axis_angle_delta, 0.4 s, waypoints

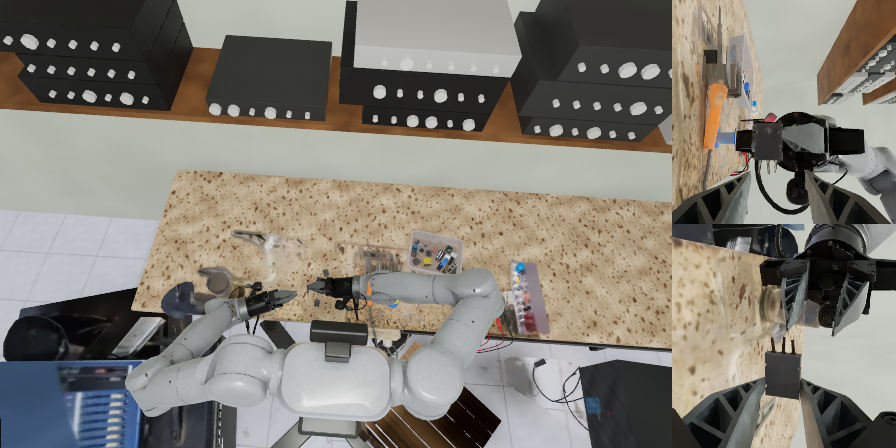R 310 97 125, 3 96 -28, -2 28 96, 18. L 277 145 130, 34 -94 1, 0 1 100, 29. Camera -89 15 1324, 48 1 -88, 6 -100 2

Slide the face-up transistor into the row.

right position: -0.5 0.4 0.4; rotation: 0.94 0.09 -0.34 3.9; gripper: 1.5
left rotation: -0.06 0.56 0.83 0.1; gripper: 2.8
